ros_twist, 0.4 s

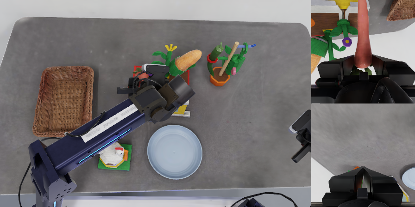R 225 -420 237, 47 0 -88, -64 69 -34, 0. L 383 27 247, 79 28 -54, -19 96 21, 36. Camera 11 10 865, 43 -3 -90, 0 -100 4

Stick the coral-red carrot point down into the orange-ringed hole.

right_twist: {linear: {x: 0.000, y: 0.000, z: 0.000}, angular: {x: 0.00, y: 0.00, z: 0.00}}
right_gripper: {position: 0.000}
left_twist: {linear: {x: 0.037, y: -0.235, z: 0.020}, angular: {x: -0.18, y: -0.86, z: -0.14}}
left_gripper: {position: 0.000}
